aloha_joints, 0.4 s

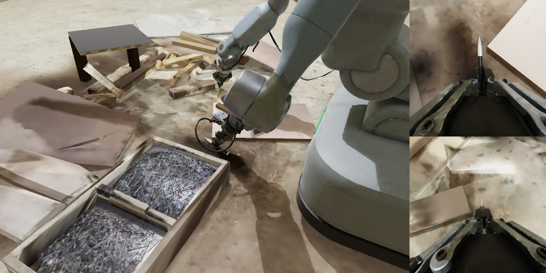R joints -12 67 -76 30 145 7 35, 583 -435 9, 34 -41 -85, -78 -62 -1, 1. L joints 39 -63 53 -79 -67 15 -38, 380 11 11, 48 -22 -85, -40 -92 0, 9. Camera -32 881 748, 38 -71 -59, -89 -46 -1
[0.689, -1.105, 0.928, -1.385, -1.172, 0.257, -0.661, 0.09, -0.205, 1.172, -1.324, 0.516, 2.532, 0.117, 0.610, 0.01]

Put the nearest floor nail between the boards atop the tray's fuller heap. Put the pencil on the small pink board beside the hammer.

[0.683, -1.044, 0.909, -1.537, -1.206, 0.315, -0.743, 0.00, -0.128, 1.060, -1.333, 0.756, 2.518, 0.182, 0.716, 0.00]
